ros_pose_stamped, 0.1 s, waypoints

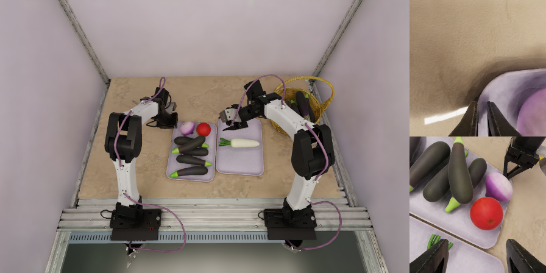R 358 -51 160, 3 76 -65, 88 30 38, 51. L 434 181 19, 17 -29 -94, -8 -96 28, 11. Camera -158 18 954, 49 1 -87, 0 -100 -1
right_pose: {position: {x: 0.3576, y: -0.0506, z: 0.1596}, orientation: {x: -0.469, y: -0.779, z: -0.364, w: 0.201}}
right_gripper: {position: 0.0515}
left_pose: {position: {x: 0.4336, y: 0.1810, z: 0.0188}, orientation: {x: 0.985, y: -0.027, z: 0.089, w: 0.144}}
left_gripper: {position: 0.0113}

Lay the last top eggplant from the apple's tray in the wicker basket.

right_pose: {position: {x: 0.3352, y: 0.0062, z: 0.1335}, orientation: {x: -0.351, y: -0.867, z: -0.262, w: 0.239}}
right_gripper: {position: 0.0522}
left_pose: {position: {x: 0.4257, y: 0.1868, z: 0.0045}, orientation: {x: 0.990, y: -0.023, z: 0.071, w: 0.122}}
left_gripper: {position: 0.0000}
